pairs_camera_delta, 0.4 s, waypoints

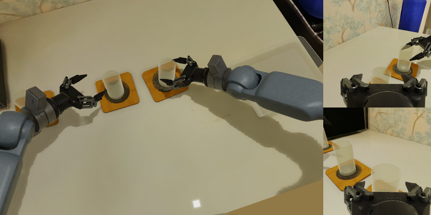R 19 -138 1016, -77 -21 60, 48 -81 34, 90. L -213 -79 901, 55 -46 70, 78 58 -24, 89. Camera 976, 0 -38 -92

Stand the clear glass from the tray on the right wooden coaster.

R: position x=+41 y=+0 z=-59 rotation rx=+0.0 ry=+0.1 rz=+0.1 grip=-1 | L: position x=+0 y=+0 z=+0 rotation rx=+0.1 ry=-0.1 rz=+0.1 grip=+1
